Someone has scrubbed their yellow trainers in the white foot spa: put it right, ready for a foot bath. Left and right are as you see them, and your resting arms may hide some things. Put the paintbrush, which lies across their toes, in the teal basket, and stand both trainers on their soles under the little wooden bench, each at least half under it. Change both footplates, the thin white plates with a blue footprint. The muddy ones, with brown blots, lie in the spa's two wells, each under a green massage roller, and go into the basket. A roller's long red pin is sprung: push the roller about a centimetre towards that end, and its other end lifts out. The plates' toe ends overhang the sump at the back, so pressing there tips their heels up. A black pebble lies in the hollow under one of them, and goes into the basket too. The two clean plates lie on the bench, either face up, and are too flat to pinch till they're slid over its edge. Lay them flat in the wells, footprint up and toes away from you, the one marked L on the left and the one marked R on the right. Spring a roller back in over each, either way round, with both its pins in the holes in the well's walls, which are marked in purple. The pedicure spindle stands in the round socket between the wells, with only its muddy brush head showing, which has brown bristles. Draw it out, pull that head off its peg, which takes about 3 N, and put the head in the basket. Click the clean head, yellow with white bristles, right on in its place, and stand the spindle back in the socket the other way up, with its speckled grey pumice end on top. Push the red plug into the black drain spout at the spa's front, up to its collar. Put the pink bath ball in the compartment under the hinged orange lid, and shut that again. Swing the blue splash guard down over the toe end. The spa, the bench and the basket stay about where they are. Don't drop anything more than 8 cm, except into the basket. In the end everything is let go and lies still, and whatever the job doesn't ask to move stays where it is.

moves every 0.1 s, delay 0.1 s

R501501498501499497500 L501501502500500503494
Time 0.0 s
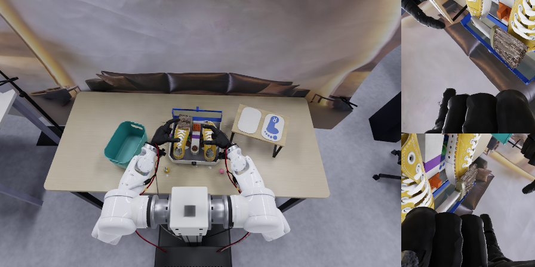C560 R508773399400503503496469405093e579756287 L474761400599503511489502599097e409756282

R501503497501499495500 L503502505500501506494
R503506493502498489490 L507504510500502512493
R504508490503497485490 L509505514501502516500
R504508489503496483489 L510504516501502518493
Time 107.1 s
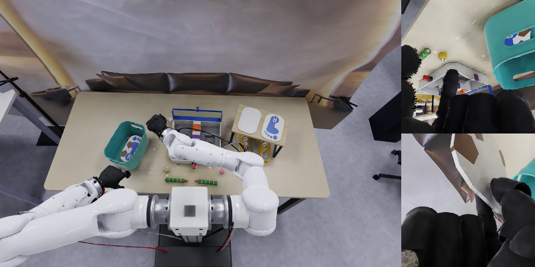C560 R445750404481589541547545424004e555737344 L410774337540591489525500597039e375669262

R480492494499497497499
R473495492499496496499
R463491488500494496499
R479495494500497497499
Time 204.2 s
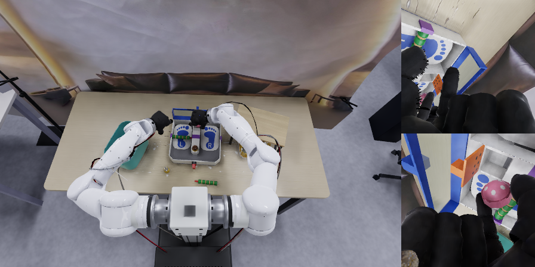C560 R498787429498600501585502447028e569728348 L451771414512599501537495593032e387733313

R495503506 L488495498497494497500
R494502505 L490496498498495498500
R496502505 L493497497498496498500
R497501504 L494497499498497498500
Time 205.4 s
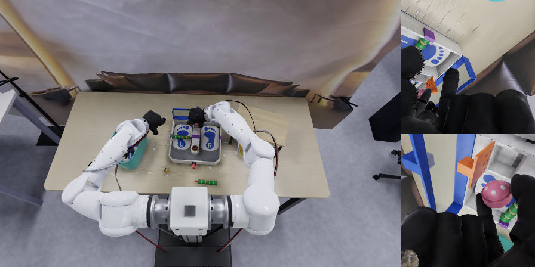C560 R495788432500600500584501446028e565724351 L444768411520598495525500597035e384731309

hold
hold
hold
hold
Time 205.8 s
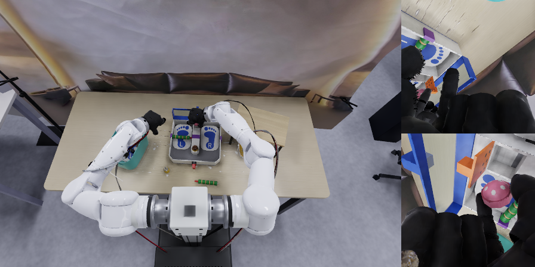C560 R495788432500600500584501446028e564723351 L444768411520598495525500597035e384731309

R500506500
R500512499
R499517498
R498518497
R499516497
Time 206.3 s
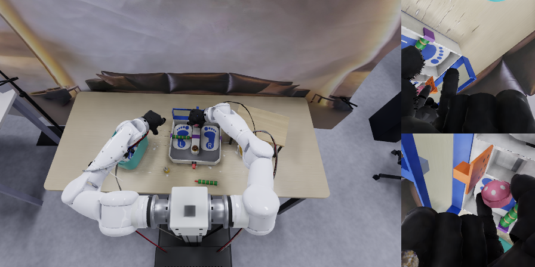C560 R495792432499600501584501446028e563724351 L444768411520598495525500597035e384731309

R499512497
R499510498
R499510499
R499510499
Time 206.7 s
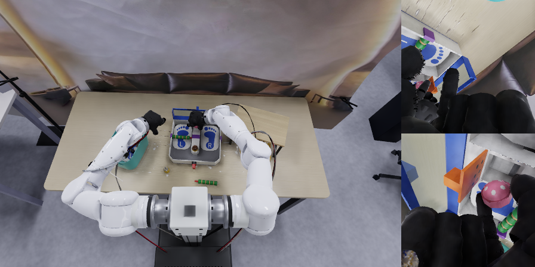C560 R495796432499600501584501446028e561725351 L444768411520598495525500597035e384731309

R499510499
R499509499
R499507499
R499504498
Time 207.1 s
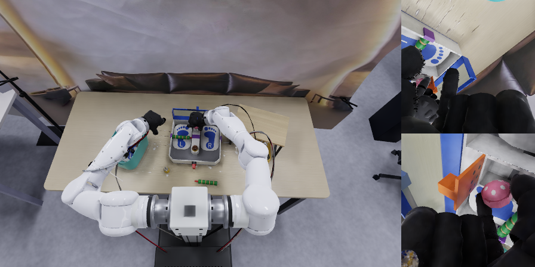C560 R495799432499600501584501446028e559725352 L444768411520598495525500597035e384731309

R499502498499500499514
R499502498499500499512
R499501498500500500511
R498501499
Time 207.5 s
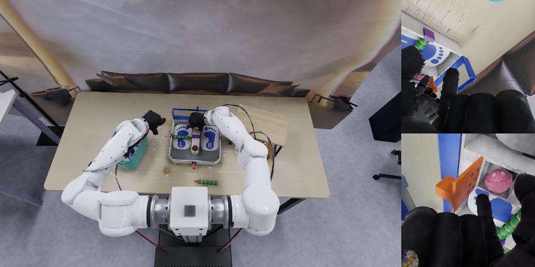C560 R495799432500600500584500446033e558725352 L444768411520598495525500597035e384731309

hold
hold
hold
hold
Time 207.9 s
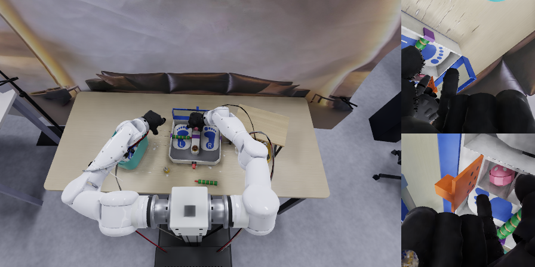C560 R495799432500600500584500445034e558725351 L444768411520598495525500597035e384731309

hold
hold
hold
R500492498 L506497504
R500484497 L512493508499499500500
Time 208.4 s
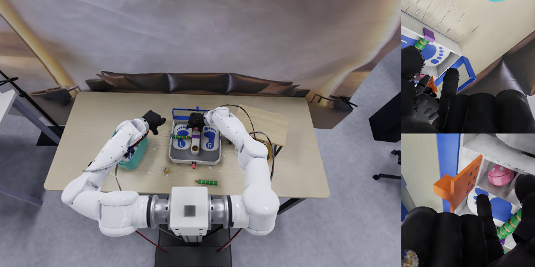C560 R495799432500600500584500445034e559726351 L444768411520598495525500597035e385732310

R501478491500502500500 L524492513
R502477485500504500500 L531493515499498500500
R502479482500503501500 L532495514
R503487475500506501500 L533495514499499500500
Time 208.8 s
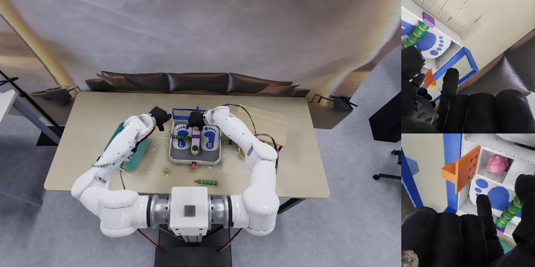C560 R496791428501600501581499442034e569727348 L453766416520598493523502597035e391735318

R506494468500511501500 L534496514498499500500
R506498463499512501500 L536495514498499500500
R506498462499511501500e530509473 L534496515
R506498463500511501500e527506474 L535497515498499500500
